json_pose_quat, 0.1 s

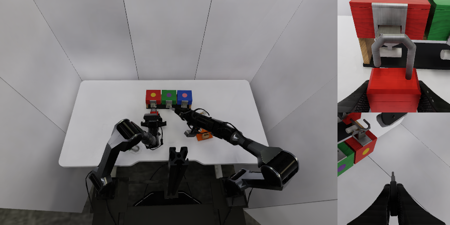R 300 -35 257, 59 73 -35, -32 61 73, 7. L 389 90 50, 92 0 -39, 0 -100 1, 48. Camera -140 27 1003, 50 -2 -86, -1 -100 2
{"right": {"position": [0.300, -0.035, 0.257], "rotation": [0.361, -0.001, 0.820, 0.444], "gripper": 0.007}, "left": {"position": [0.389, 0.090, 0.050], "rotation": [0.004, 0.835, 0.004, 0.550], "gripper": 0.048}}

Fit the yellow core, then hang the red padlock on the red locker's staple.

{"right": {"gripper": 0.000}, "left": {"position": [0.397, 0.085, 0.064], "rotation": [0.007, 0.818, -0.008, 0.575], "gripper": 0.005}}
